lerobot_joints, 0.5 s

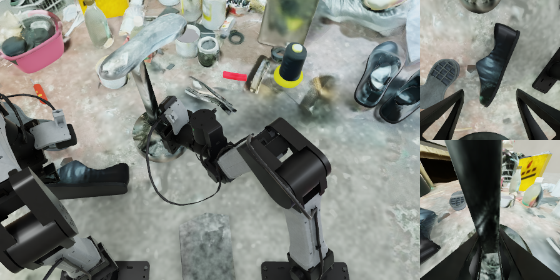R joints 39 116 48 56 -16 -3, 368 130 99, 55 81 -21, 82 -57 0, 26. L joints 36 87 76 -81 12 98, 222 350 156, 9 -18 -98, -88 -47 1, 89. Camera -118 -1 881, 48 -1 -88, 0 -100 1
{"right_j1.pos": 39.3, "right_j2.pos": 116.1, "right_j3.pos": 47.8, "right_j4.pos": 55.8, "right_j5.pos": -15.8, "right_j6.pos": -3.4, "right_grip.pos": 26, "left_j1.pos": 36.0, "left_j2.pos": 87.1, "left_j3.pos": 76.4, "left_j4.pos": -81.3, "left_j5.pos": 11.5, "left_j6.pos": 98.4, "left_grip.pos": 91}

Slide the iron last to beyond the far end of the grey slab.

{"right_j1.pos": 35.9, "right_j2.pos": 107.1, "right_j3.pos": 39.9, "right_j4.pos": 57.7, "right_j5.pos": -36.0, "right_j6.pos": -2.0, "right_grip.pos": 0, "left_j1.pos": 36.0, "left_j2.pos": 87.1, "left_j3.pos": 76.4, "left_j4.pos": -81.3, "left_j5.pos": 11.5, "left_j6.pos": 98.4, "left_grip.pos": 92}
